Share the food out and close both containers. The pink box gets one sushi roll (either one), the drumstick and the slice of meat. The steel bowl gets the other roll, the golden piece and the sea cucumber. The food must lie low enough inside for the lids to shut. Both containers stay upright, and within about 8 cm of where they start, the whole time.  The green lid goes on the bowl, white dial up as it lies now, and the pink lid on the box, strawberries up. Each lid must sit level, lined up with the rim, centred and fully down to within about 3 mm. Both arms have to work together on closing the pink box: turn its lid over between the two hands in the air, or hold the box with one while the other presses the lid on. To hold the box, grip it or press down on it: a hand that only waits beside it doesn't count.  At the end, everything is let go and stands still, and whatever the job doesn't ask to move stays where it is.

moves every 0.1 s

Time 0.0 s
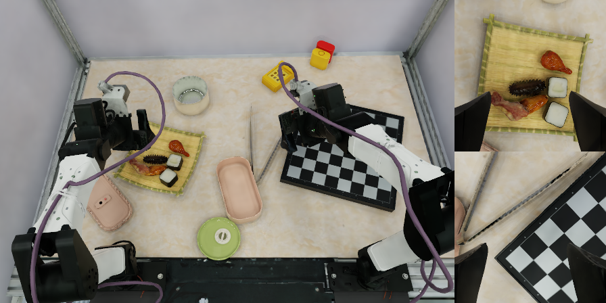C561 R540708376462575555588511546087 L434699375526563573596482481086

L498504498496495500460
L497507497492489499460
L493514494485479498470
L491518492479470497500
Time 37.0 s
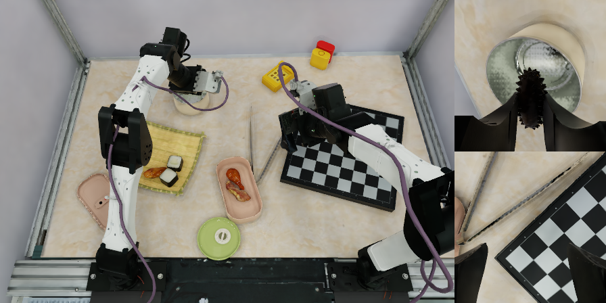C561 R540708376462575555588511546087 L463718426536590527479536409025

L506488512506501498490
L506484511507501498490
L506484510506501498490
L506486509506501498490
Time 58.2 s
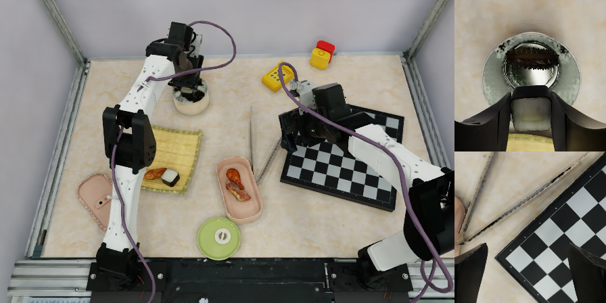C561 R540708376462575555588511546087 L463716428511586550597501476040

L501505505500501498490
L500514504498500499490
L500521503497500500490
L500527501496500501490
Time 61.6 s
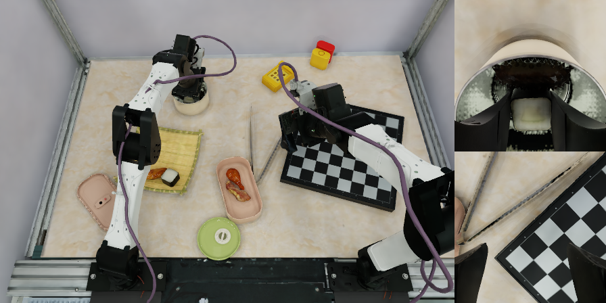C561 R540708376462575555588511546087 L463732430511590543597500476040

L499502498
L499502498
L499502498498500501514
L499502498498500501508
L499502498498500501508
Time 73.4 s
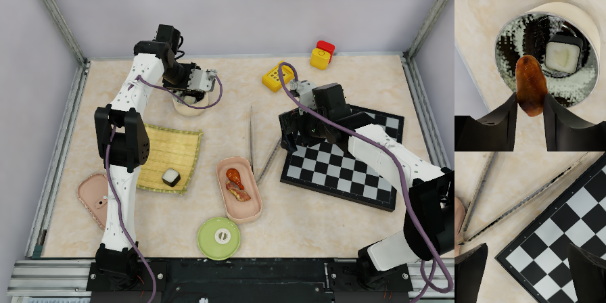C561 R540708376462575555588511546087 L458716428532590530477538411027

L507497504502503498490
L507493504503502498490
L507494504502502498490
L507494504502502498490
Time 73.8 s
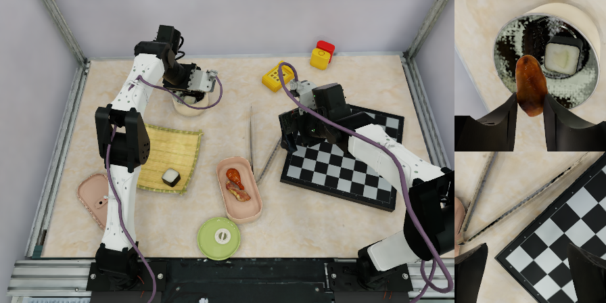C561 R540708376462575555588511546087 L458717429532590530476538411027

L507494504502502498490
L507495504502502498490
L507496503502502498490
L507496503502502498490
L507496503502502498490
L506496503502502498490
L506496503502502498490
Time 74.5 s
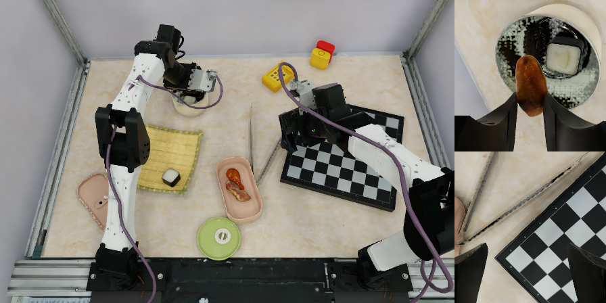C561 R540708376462575555588511546087 L459716429533590530476539411027

L505496503502501498490
L505496503
L505496503
L505497503
L505496503
L504497503
L503497504
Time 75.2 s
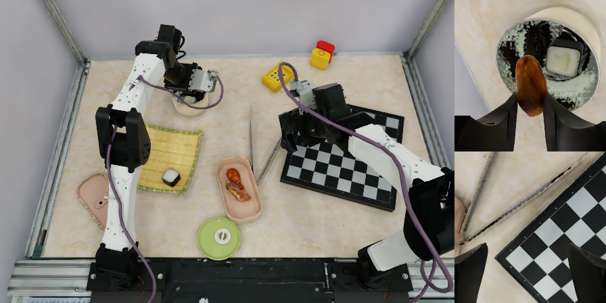C561 R540708376462575555588511546087 L460716429534589530475539411027

L502497504
L502497503
L502497503
L502497503
L502497503
L503504503500501499490
L505511503
L506516504499501499490
L506522504498501500490
L505525504497501500490
L504524504
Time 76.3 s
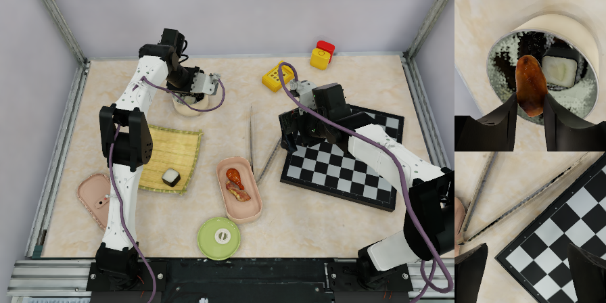C561 R540708376462575555588511546087 L461721428533590527475536410027

L503518505499501499490
L503512507500500499490
L502509506
L502508506
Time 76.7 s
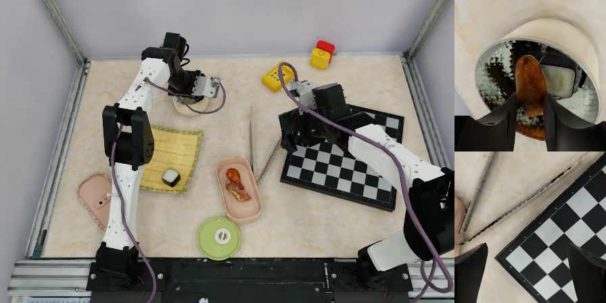C561 R540708376462575555588511546087 L461726428533591525474534409027

L502503505501500499514
L502499506502500499510
L502498506502500499509
L502498505
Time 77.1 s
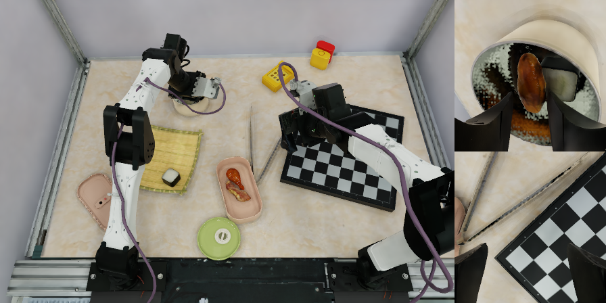C561 R540708376462575555588511546087 L461727429533591524474534409037

L502498505
L502498505
L502498505
L502499504
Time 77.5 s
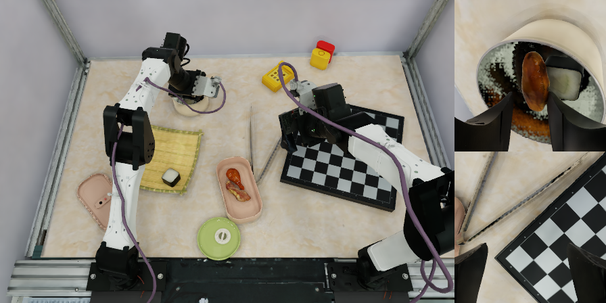C561 R540708376462575555588511546087 L461726429533591526474535410036

L501501502
L501502501
L501502501
L501502501
L501502501
L501502501
L501502501
L501502501
L501502501
L501502501
L501502501
L501502501
L501502501
L501502502
L501502501
L501501501
L501500502
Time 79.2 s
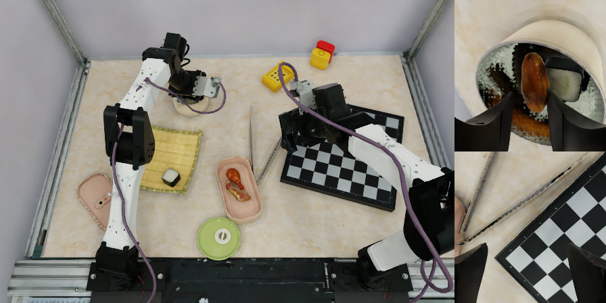C561 R540708376462575555588511546087 L461727429534591525474535410036

hold
hold
hold
hold
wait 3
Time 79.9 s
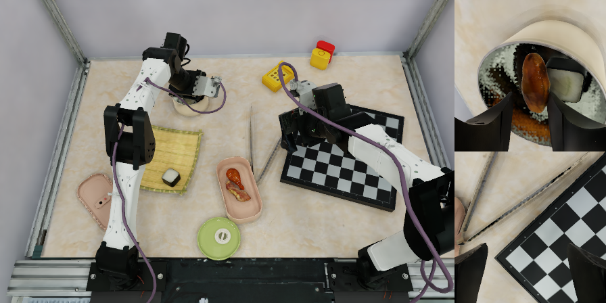C561 R540708376462575555588511546087 L461726430534591526474535410036

hold
L499491498
L499482495501500500500
L497465488502500499500
L495450480502500499500
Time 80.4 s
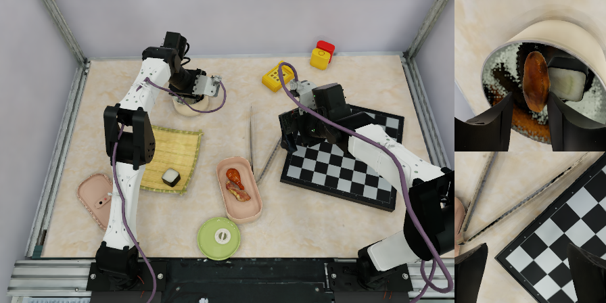C561 R540708376462575555588511546087 L461725430534590526475535410036

L492446463500493499529
L490445450498486499529
L488464433493473499522
L488480429491463500500
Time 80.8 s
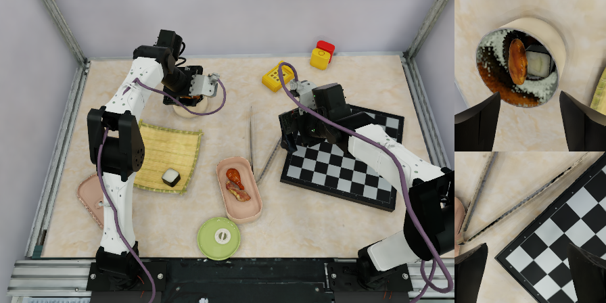C561 R540708376462575555588511546087 L460713414533591525486531406065

L485497425488455501500
L482504426487450501500
L480503427487448502500
L479502427488447502500
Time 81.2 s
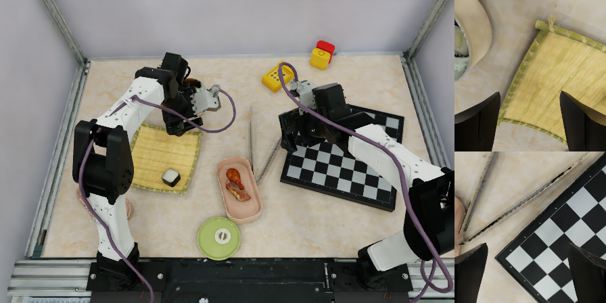C561 R540708376462575555588511546087 L458716390522596519525513404065

L480500426488446502500
L480502423488446502500
L481506427488450503500
L482510431488453503500
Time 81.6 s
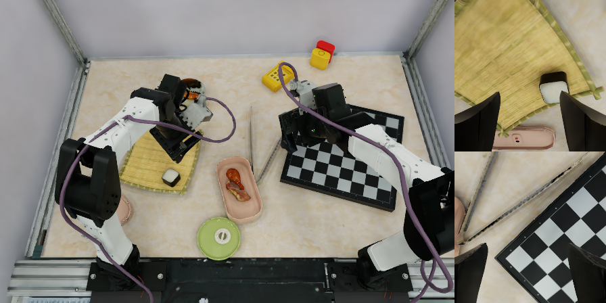C561 R540708376462575555588511546087 L454718368514598514566501425065

L485514452492466503500
L488516471495478504500
L491510487499488504500
L493505496501493503500
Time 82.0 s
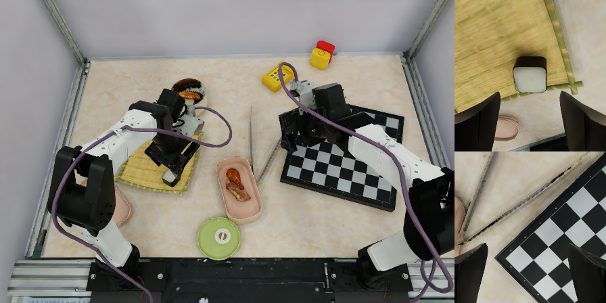C561 R540708376462575555588511546087 L453722359511599509580497440065

L492502498502496504500
L491502497501497504500
L491502496501498504500
L491502495501499504500
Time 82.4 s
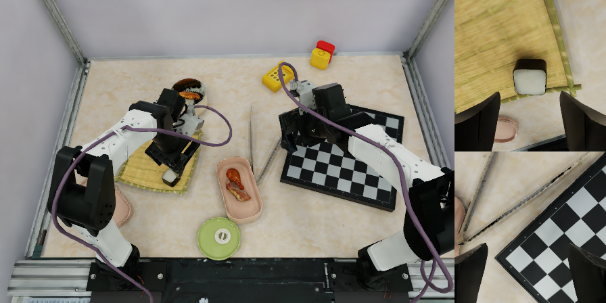C561 R540708376462575555588511546087 L453722360511599510581497442065

L491502495501499504500
L490502495500499504500
L490502495500499504500
L490502495500499504500
L490502495500499504500
L490502495500499504500
L490502495500499504500
L491501495501499504500
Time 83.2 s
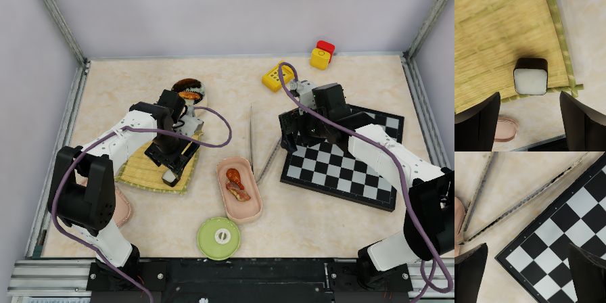C561 R540708376462575555588511546087 L452723359509599509581498442065

L494499497501499503500
L496497499
L498496501
L499496501
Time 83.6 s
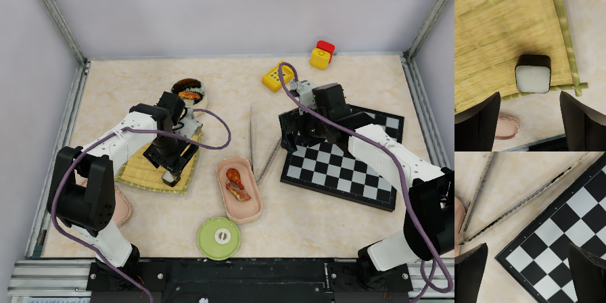C561 R540708376462575555588511546087 L451723358507599509581499442065

L499496501
L499496501
L499496501
L499496501
L499496501
L499496501
L500497500
hold
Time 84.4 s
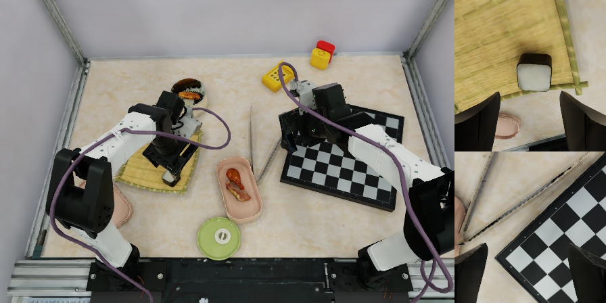C561 R540708376462575555588511546087 L451722358507599511582500442065

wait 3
L500504500500502500500
L501507500500503500500
L502508500500504500500
L502510501500506500500
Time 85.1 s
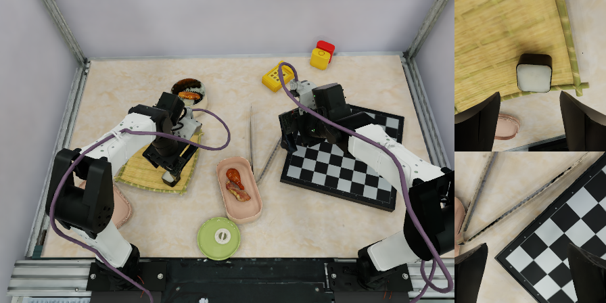C561 R540708376462575555588511546087 L451723358507599511582500442065

L503511502500507500500
L503512502500507500500
L503513501499506500500
L503515500499505500500
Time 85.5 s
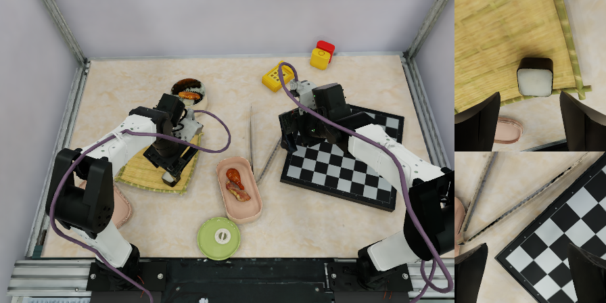C561 R540708376462575555588511546087 L451724359508599512580501440065

L503515500498504500500
L503517499498504500500
L503518500498503500500
L503518499498503500500
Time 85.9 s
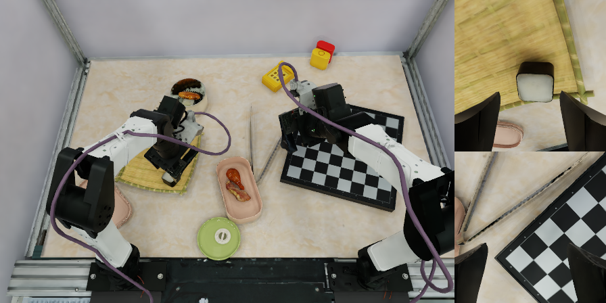C561 R540708376462575555588511546087 L451727359508599512580501439065

L503518500498503500500
L503518500498503500500
L503517500498503500500
L503518499498503500500
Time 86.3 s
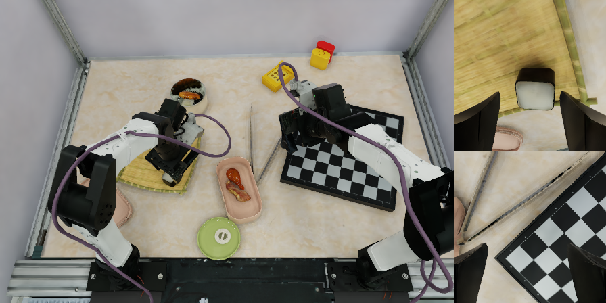C561 R540708376462575555588511546087 L451729359508599512580501439065

L503518499498503500500
L503517499498503500500
L503518499498503500500
L503518499498503500500
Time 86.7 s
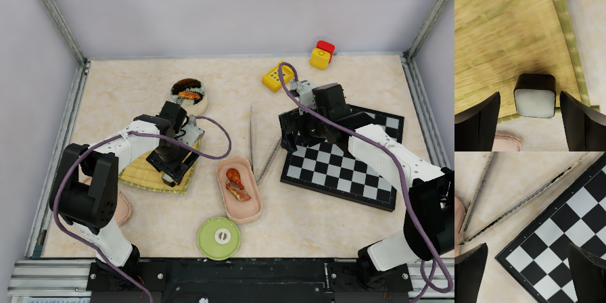C561 R540708376462575555588511546087 L451732359508599512579501439065

L502517499498503500500
L502518499498503500500
L502519498497503501500
L502520498497503501500
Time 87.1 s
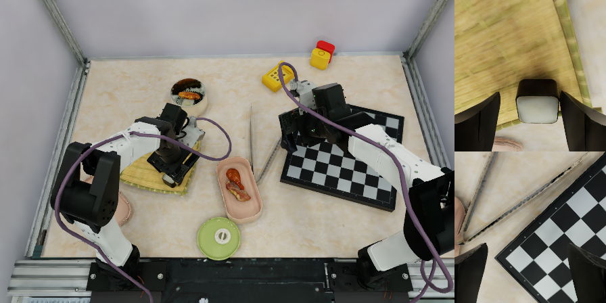C561 R540708376462575555588511546087 L452734359508599513579501439065

L502516497497503501500
L501512497497503501500
L501510497497503500460
L500500500500500500460
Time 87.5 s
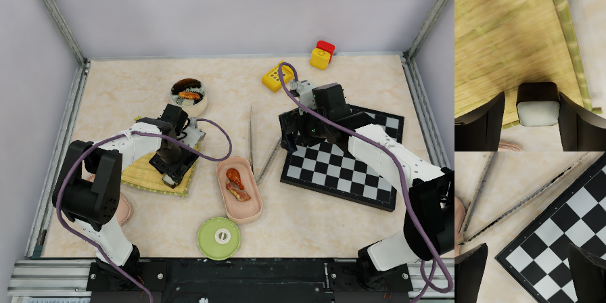C561 R540708376462575555588511546087 L452735359508599512579501439047

L500500500500500500460
L500500500500500500461
L500501500500500500462
L500501500500500500462
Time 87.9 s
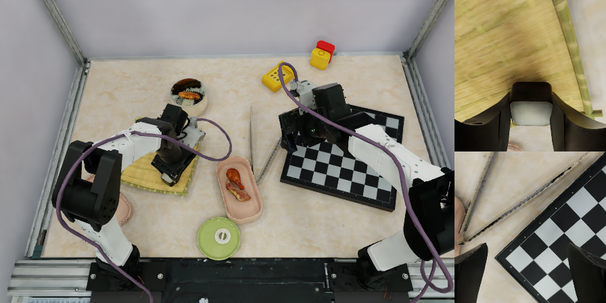C561 R540708376462575555588511546087 L452735359508599513579501439038

hold
L502492499
L503482498
L506464496
L509449494
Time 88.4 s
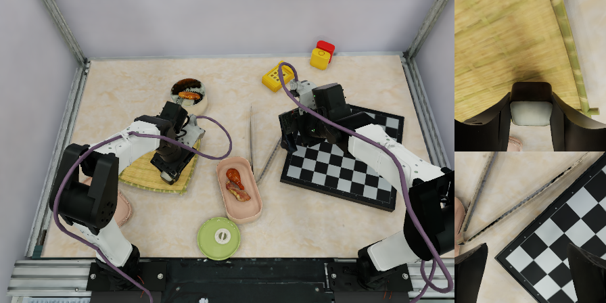C561 R540708376462575555588511546087 L452730359508599514580502439038

L521448487498495500490
L529453480497490500490
L545472466495479500490
L556487457493470500490
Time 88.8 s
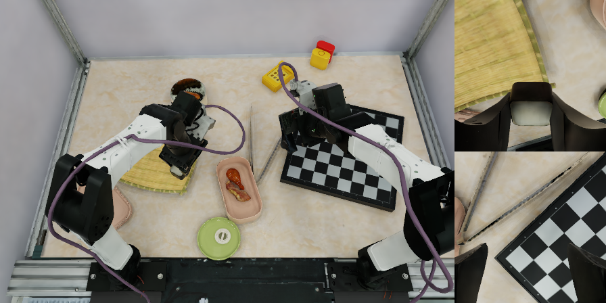C561 R540708376462575555588511546087 L461717357510598516582501443038

L563495454494462500490
L567496456496456500490
L568498461497453500490
L569501463496451501490
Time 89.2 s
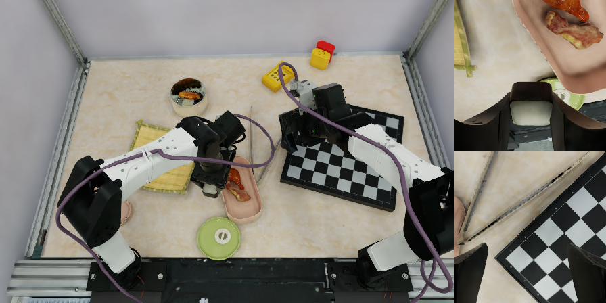C561 R540708376462575555588511546087 L486715340506599514597498474038

L559509468496455502490
L550514473497458502490
L528526484498469503490
L513534493499479503490
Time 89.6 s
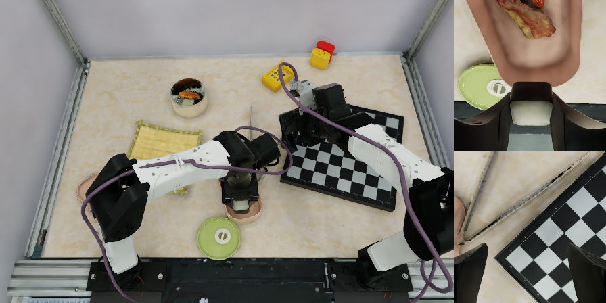C561 R540708376462575555588511546087 L501719331502599512600497507038

L503541501500488503490
L499548503500493503490
L500544504501497503490
L502538505
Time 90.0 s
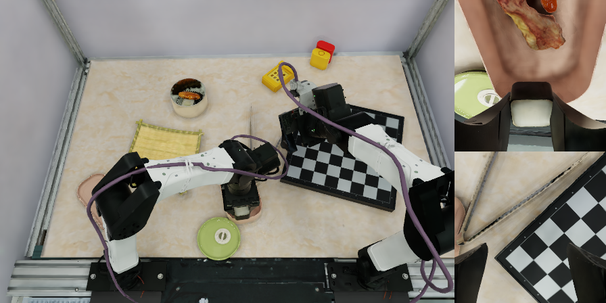C561 R540708376462575555588511546087 L501726330500599512599499513038

L501534504
L501533505
L501533505501498503514
L501533505500498503511
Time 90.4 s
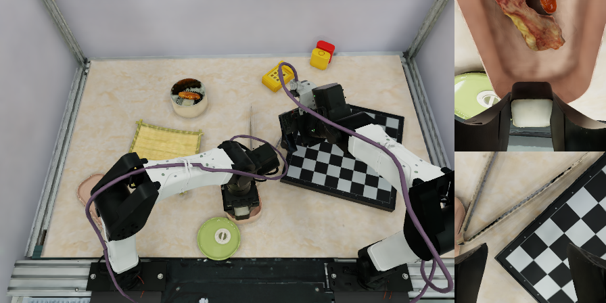C561 R540708376462575555588511546087 L501728330501599512599498514044

L501533505500499503511
L499524503500499503500
L500510503
L498507502
